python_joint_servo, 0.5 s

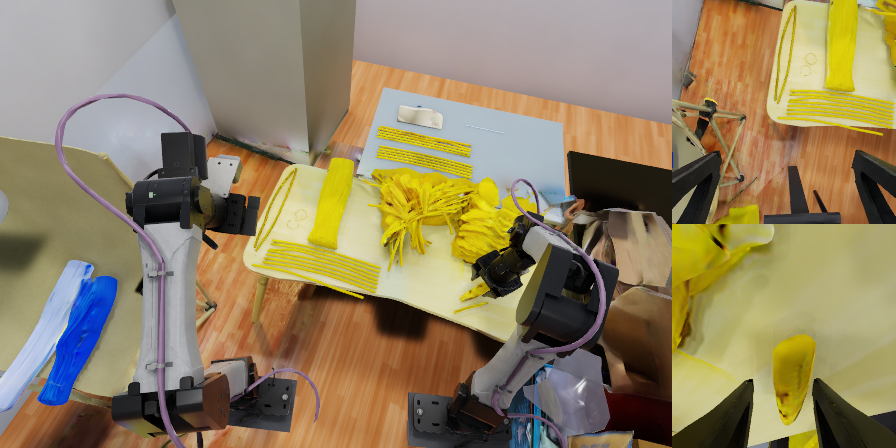R joints -18 111 67 -50 -9 37, 305 -304 25, -3 17 -98, -83 -55 -7, 41. L joints 12 73 90 -78 7 12, 274 267 316, 49 -2 -87, -4 -100 0, 90. Camera -84 42 919, 51 3 -86, 10 -100 2
right.servo_j([-0.321, 1.944, 1.168, -0.879, -0.156, 0.648])
right.gripper.move(0.041)
left.servo_j([0.207, 1.281, 1.572, -1.368, 0.118, 0.211])
left.gripper.move(0.090)

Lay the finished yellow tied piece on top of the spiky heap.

right.servo_j([-0.321, 1.972, 1.164, -0.874, -0.158, 0.657])
